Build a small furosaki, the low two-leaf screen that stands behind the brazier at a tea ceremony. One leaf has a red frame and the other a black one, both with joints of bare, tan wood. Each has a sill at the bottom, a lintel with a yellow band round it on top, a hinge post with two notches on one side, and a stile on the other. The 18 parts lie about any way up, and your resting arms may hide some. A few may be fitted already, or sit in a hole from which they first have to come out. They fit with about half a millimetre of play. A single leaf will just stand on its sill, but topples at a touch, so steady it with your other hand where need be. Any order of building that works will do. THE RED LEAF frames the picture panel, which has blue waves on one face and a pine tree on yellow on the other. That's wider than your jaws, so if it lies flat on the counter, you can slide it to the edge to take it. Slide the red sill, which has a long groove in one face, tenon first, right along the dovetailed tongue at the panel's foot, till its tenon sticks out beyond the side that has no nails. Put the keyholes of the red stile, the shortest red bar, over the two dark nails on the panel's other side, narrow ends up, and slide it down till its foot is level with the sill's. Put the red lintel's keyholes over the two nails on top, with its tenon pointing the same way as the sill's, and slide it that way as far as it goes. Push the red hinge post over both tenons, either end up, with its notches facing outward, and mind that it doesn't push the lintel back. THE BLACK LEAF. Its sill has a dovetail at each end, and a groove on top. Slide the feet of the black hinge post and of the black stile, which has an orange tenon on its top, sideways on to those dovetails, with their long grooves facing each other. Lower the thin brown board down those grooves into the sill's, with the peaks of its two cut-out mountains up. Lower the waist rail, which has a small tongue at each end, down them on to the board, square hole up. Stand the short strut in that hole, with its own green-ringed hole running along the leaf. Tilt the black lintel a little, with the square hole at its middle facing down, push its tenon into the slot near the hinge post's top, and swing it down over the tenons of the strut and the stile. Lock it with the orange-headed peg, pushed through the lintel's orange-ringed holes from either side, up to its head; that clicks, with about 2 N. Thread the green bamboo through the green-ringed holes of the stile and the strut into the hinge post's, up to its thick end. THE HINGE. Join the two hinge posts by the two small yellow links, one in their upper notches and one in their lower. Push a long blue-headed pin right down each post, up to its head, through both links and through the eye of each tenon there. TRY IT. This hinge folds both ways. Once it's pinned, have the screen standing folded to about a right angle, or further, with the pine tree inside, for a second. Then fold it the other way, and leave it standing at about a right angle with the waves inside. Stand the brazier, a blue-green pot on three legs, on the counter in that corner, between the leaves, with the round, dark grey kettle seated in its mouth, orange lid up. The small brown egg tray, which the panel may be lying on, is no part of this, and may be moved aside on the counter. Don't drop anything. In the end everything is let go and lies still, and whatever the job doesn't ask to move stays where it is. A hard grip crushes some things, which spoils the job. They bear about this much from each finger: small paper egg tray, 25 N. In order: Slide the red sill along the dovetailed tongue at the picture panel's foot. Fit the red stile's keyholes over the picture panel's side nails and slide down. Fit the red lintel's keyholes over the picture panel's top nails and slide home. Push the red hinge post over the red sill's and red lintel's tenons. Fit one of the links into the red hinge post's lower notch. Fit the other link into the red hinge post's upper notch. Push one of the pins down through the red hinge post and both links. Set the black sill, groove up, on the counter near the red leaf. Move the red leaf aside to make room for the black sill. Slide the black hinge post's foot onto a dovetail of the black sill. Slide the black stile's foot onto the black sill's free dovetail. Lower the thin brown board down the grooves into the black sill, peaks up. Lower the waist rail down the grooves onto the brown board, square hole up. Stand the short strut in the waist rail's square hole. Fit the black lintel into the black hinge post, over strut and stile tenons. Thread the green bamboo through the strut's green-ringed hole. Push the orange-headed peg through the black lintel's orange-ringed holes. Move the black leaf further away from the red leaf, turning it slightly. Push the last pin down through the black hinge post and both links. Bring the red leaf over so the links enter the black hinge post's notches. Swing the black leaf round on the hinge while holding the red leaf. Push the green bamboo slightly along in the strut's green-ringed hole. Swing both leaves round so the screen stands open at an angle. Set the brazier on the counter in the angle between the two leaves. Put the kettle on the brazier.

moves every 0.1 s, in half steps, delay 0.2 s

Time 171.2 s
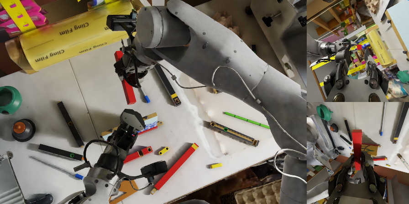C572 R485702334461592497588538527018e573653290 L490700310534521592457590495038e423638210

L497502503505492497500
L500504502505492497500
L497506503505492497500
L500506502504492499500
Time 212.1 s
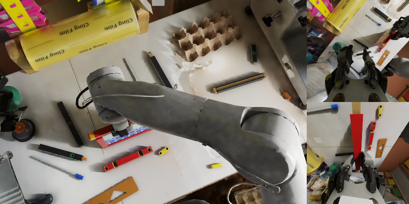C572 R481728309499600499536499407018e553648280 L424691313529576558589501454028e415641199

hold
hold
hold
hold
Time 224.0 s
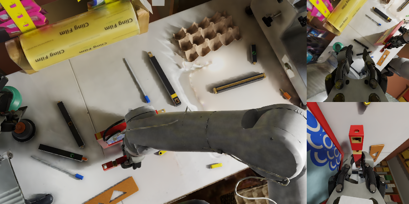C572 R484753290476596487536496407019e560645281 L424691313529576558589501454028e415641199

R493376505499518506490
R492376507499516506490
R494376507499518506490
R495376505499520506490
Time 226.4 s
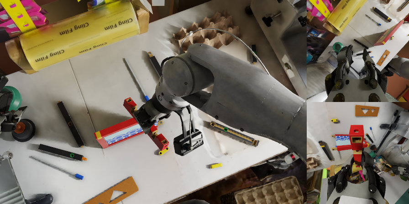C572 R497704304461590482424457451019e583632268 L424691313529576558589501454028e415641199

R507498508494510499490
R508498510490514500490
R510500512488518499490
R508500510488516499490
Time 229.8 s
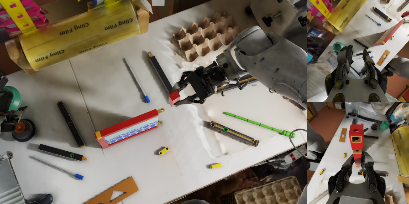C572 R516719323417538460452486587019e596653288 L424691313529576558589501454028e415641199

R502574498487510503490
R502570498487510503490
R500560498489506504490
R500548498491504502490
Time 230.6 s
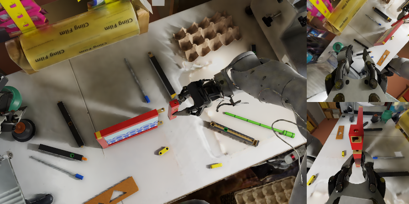C572 R516741323412529464461497592019e594666296 L424691313529576558589501454028e415641199

R500518500498502502490
R498512502
R498512502498502502490e512516503
R500512502e512518503
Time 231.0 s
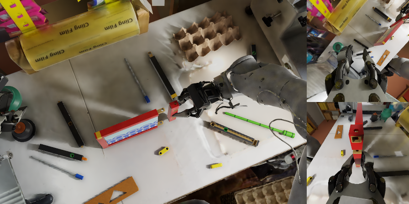C572 R516745323411528465463498593019e594669297 L424691313529576558589501454028e415641199

R502512500498502502490
R500510500
R498504500
hold
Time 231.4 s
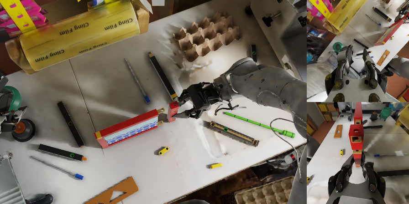C572 R516748323410527465463499593019e595672298 L424691313529576558589501454028e415641199

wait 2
L523512505495508505500e508498518
L587544515484530519500e528492559
L668588519470556534500e554494610
L728624507463574539500e575508641
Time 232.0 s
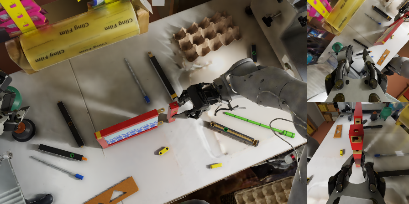C572 R516748323410527465464499593019e595672298 L428693313529579554586502450028e417641203

L745638484464580533500e585528644
L716624466470570524500e580540620
L644582468481546512500e555534578
L561534485493520505500e524518532
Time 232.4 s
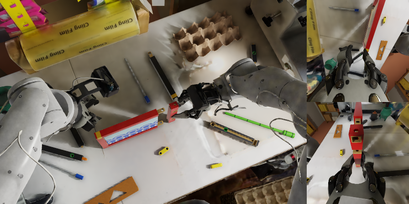C572 R516748323410527465464499593019e595672298 L470716313525595519550504414028e430642226

L510506500
hold
hold
hold
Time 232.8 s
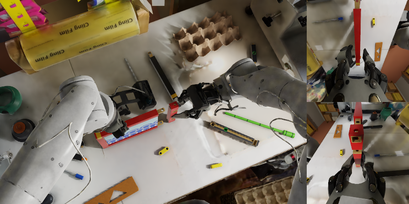C572 R516748323410526465464499593019e595672298 L483723310523597510537501407028e436646234

hold
L502508500500500500512
L502514500500500498512
L504518501498500498508
L502518500
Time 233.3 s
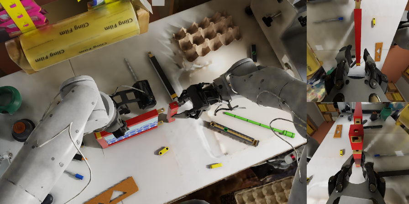C572 R516748323410526465464499593019e595672298 L483724310523597510537501407035e436647235

L502516500
L502514500
L502514500
L502512500e490516506
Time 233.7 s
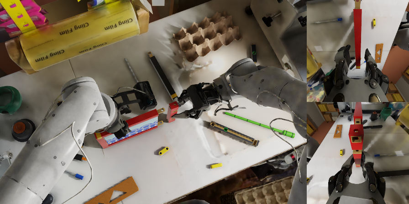C572 R516748323410526465464499593019e595672298 L484727310524596510537500407039e436648236

L500512500e489516506
L502510498
L502508500
L504508501
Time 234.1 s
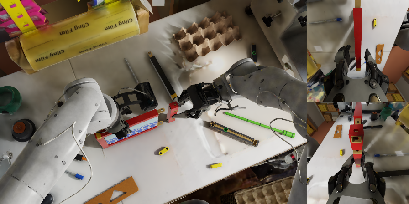C572 R516748323410526465464499593019e595672298 L484729311524597510537500407039e435650237

L504510501
L502510500
L502510500
L502510498
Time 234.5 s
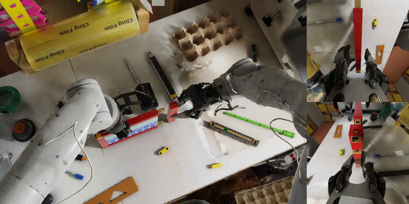C572 R516748323410526465464499593019e595672298 L485731311524597510537500407039e435651237

L502512498
L502510500
L500506500500500500467
L500502500500500500467
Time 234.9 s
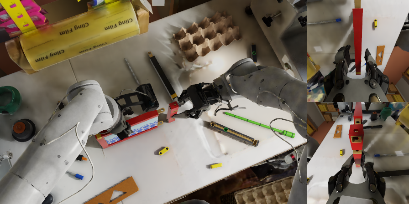C572 R516748323410526465464499593019e595672298 L485732311524597510537500407039e435651238

L498502500500500500480
L498502500500500500489
L498502500500500500489
L498502500500500500489
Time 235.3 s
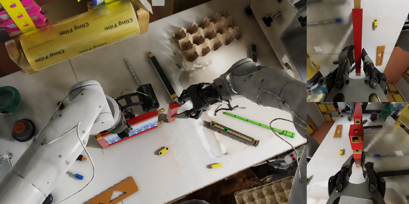C572 R516748323410526465464499593019e595672298 L485733311524597510537500407019e435652238

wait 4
R496502499
R490502498498502500490
R487502495
R487504493500500498490
R487504495
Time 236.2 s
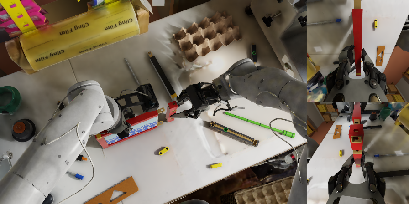C572 R515748323410526466465500594019e595672298 L485733311524596510537500407019e435652238

R491500496
R497500497
hold
hold
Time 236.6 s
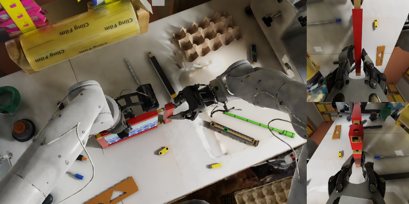C572 R513748322410527466465499594019e594672298 L485733311524596510537500407019e435652238

hold
R498502500500498498490
R495502497
R491500496
R487500495
R487500495
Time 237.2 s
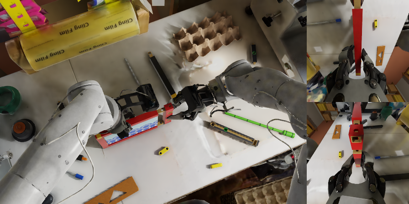C572 R513748322410528466464499593019e593672298 L485733311525596510537500407019e435652238

R489500495
R493500494
R493500494 L502500498
R493500494 L505500497
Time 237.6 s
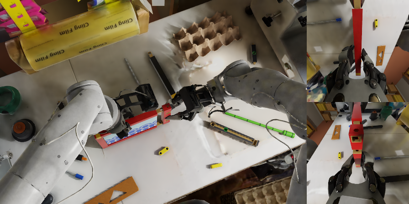C572 R511748322410528466465500594019e593671298 L485733311524596510537500407019e435652238

R495500495 L504500499
R495500495 L504500499
R495500495 L505500497
R495500495 L504500499
R495500495 L504500499
R495500495 L504500499
R495500495 L504500499
R495500495 L504500499
R495500495 L504500499
R500500498 L504500499
R504500501 L504500499
R510500502 L504500499
R513500505
R513500507
R513502507
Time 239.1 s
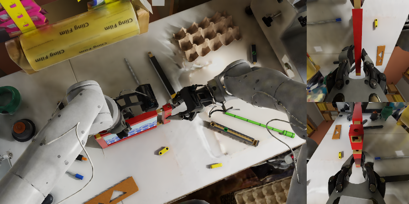C572 R512748322410528465464499593019e593671298 L485733311524596510537500407019e435652238

R509502504
R505502503
hold
hold
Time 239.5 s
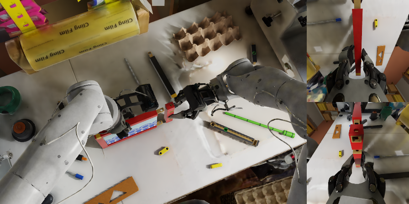C572 R514748323410528466464499593019e594672298 L485733311524596510537500407019e435652238

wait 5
R497502495
R492502492500500502490
R492502490
R493500492
R497500495
hold
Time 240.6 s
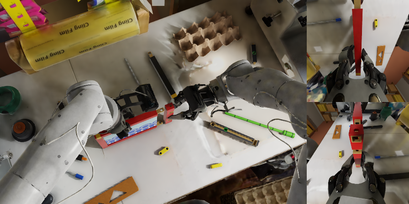C572 R513748322410527466464499593019e594672298 L485733311524596510537500407019e435652238

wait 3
R497500497
R497500497498500500490
R493500496
R489500495
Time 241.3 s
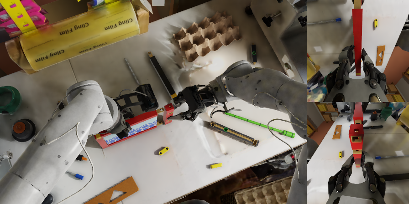C572 R513748322410527466464499593019e594672298 L485733311524596510537500407019e435652238

R487500495
R485500495
R487500493 L504500499
R491500494 L505500497
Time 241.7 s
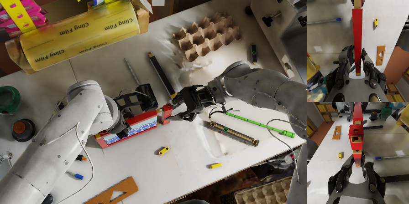C572 R512748322410527466465500594019e593672298 L484733311524597510538501407019e435652238

R493500492 L507500497
R493500492 L507500497
R493500492 L507500497
R493500492 L507500497
R493500494 L507500497
R493500494 L507500497
R493500492 L507500497
R493500492 L507500497
R493500494 L507500497
R493500494 L507500497
R493500492 L507500497
R498500498 L507500497
R504500501500498498490 L507500497
R508500502 L507500497
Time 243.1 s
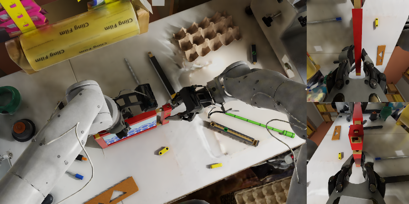C572 R511748322410527466465500594019e593672298 L484733311524597510538501407019e435652238

R511500505 L506500499
R512500509498500498490 L506500499
R514500511 L504500499
R508500508 L504500499
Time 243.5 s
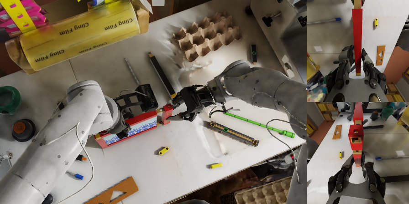C572 R512748321411528465464500593019e593672298 L484733311524597510537500407019e435652238

R503500505 L504500499
hold
hold
hold
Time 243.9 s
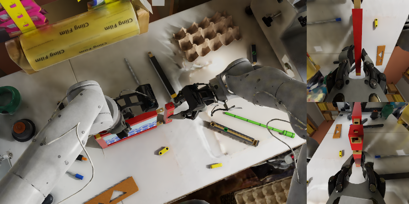C572 R514749323411529465464501593019e593672298 L485733311524597510537500407019e435652238

hold
R496500499502500498490
R490500498
R493500496
R497500497
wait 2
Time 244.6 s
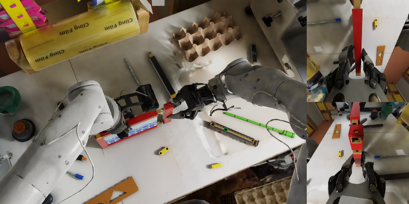C572 R513749323411529466464500593019e593671298 L485733311524597510537500407019e435652238

hold
R498500498502500500490
R495500495
R491500494
R487500493
R485500493
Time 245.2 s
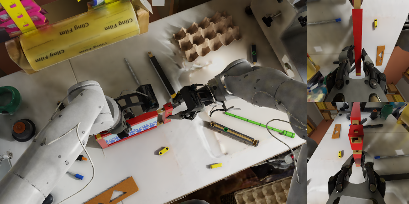C572 R512749322411529466464500593019e593671298 L485733311524597510537500407019e435652238

R487500493
R490500492
R492500492
R492500492
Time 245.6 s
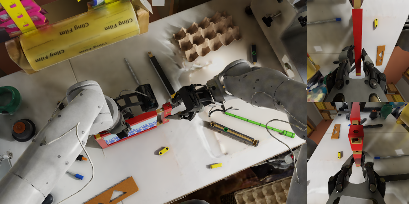C572 R511749322410530467465500594019e593671298 L485733311524597510538500407019e435652238

R492500492
R492500492
R492500492
R492500492
R492500492
R492500492
R492500492
R492500492
R492500492
R497500493
R501500494500496498490
R507500497
R506500499
R504500501
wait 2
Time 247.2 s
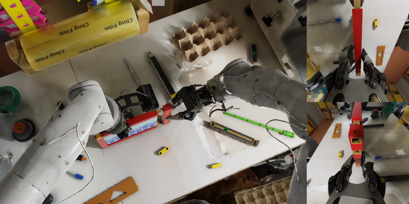C572 R512749322411530465463500593019e592671298 L485733311524597510537500407019e435652238

hold
R504502501
R504502501
R498502498
R495502497
R493502496
R491502496
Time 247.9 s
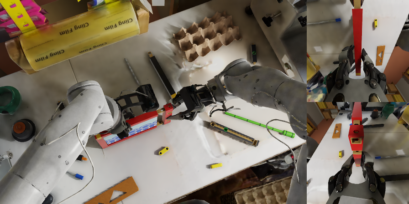C572 R512749322411530465463500593019e593671298 L485733311524597510537500407019e435652238

R491502494
R489502494
R491502494e484492500
R493502494e485492501
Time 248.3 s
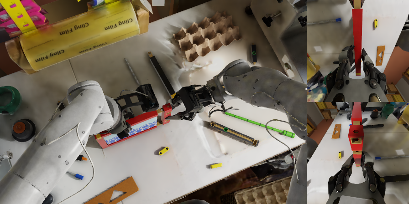C572 R512749322411530466464500593019e592670298 L485733311524597510537500407019e435652238

R493502494
R493502494
R493502494
R493502494
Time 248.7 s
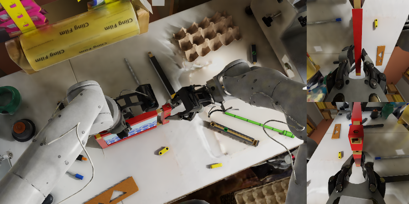C572 R511749322411530466464500593019e591670298 L485733311524597510538500407019e435652238

R493502494
R493502494
R493502494
R493502494
R493502494
R493502494
R493502494
R491502494 L502500500
R487500493 L504500501
R488500491 L504500501
R488500491 L504500499
R487500493 L504500499
R489500494 L504500501
R493500494 L504500499
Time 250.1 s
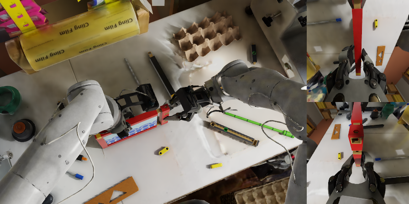C572 R510749321411530466464500593019e590669298 L485733311524597510538500407019e435652238

R495500495 L504502499
R495500495
R495500497
hold
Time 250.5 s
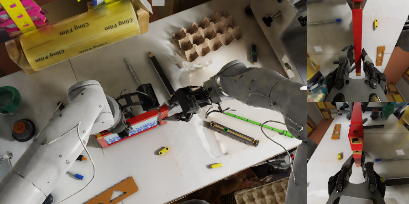C572 R509749321411531465464500593019e590669298 L485733311524597510538500407019e435652238

hold
hold
hold
R498500500
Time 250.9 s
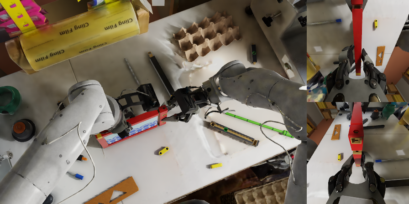C572 R509749321411530465463500593019e589669298 L485733311524597510537500407019e435652238

R495500497 L502500500
R491500496 L504500501
R491500496 L504500501
R494500499
R497500497
hold
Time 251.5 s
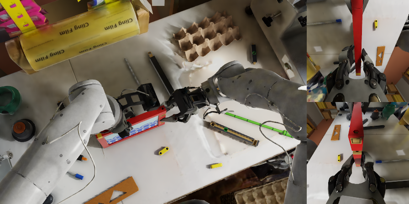C572 R508749320411530465464500593019e589669298 L486733311524597510538500407019e435652238

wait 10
R497500497500500502514
R497500497500500502510
R498500498500500500507
hold
